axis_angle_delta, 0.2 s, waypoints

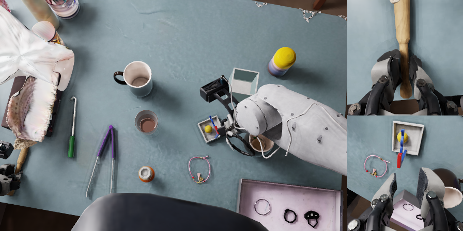R 397 -117 116, 1 20 -98, 64 -75 -14, 31. L 177 464 13, 36 -3 -93, -8 -100 0, 12. Camera 189 -6 1039, 23 4 -97, 17 -99 0

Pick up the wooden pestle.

right position: -1.4 -2.3 0.7; rotation: 0.65 -0.70 0.30 11.8; gripper: 3.2
left position: -2.2 -0.8 1.8; rotation: -0.33 0.20 -0.92 0.4; gripper: 0.0
